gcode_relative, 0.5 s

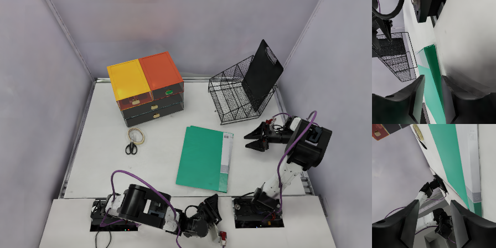R 274 -290 111, 28 87 -40, -40 -27 -88, 48. L 34 -125 28, 49 -80 -35, -24 26 -94, 23. Camera -162 9 970, 53 -1 -85, -2 -100 0

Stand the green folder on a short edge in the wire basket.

T1 G91 G1 X0.9 Y-0.3 Z0.7 A0.1 B0.0 C0.1 S48.0
T2 G91 G1 X-0.2 Y-0.9 Z0.6 A-0.2 B0.2 C0.0 S23.9
